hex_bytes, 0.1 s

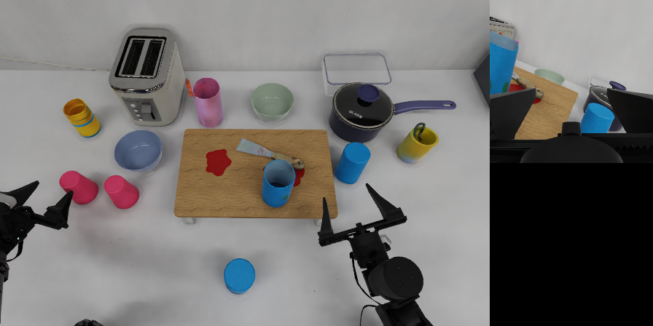R 206 597 242, -22 -3 97, 92 -33 20, 87. L -453 645 278, 26 32 91, -96 0 27, 88. Camera 789, -1 88 47, 100 1 0

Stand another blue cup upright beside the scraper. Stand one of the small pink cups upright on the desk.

8137F380280281453F00083A81C8028067C8802000
